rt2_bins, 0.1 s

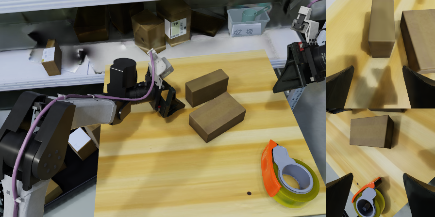R 462 -258 263, 24 71 -66, 58 -65 -49, 87. L 514 24 154, 46 -83 -30, -87 -50 4, 85. Camera -2 -3 794, 59 8 -81, 5 -100 -6

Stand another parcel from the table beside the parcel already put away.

0 128 128 128 128 128 128 0 128 128 129 128 128 128 1
